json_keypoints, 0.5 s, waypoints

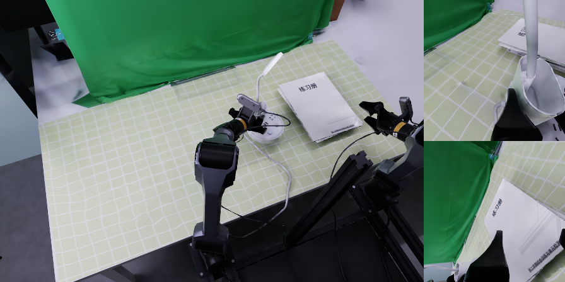R 242 -369 127, 90 13 -42, -33 -43 -84, 76. L 372 -6 104, 46 -74 -49, -84 -54 2, 41. Camera -208 366 1040, 49 -17 -86, -33 -94 0
{"right": {"points": [134.1, -384.0, 177.6, 257.8, -347.8, 167.2, 225.6, -389.3, 86.4]}, "left": {"points": [316.2, 82.2, 163.0, 346.2, -22.8, 104.7, 397.3, 10.1, 103.5]}}

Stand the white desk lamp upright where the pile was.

{"right": {"points": [134.3, -384.7, 179.1, 258.2, -349.0, 169.3, 226.3, -390.7, 88.4]}, "left": {"points": [278.4, 172.9, 188.3, 358.8, 99.3, 137.1, 370.8, 115.3, 136.9]}}
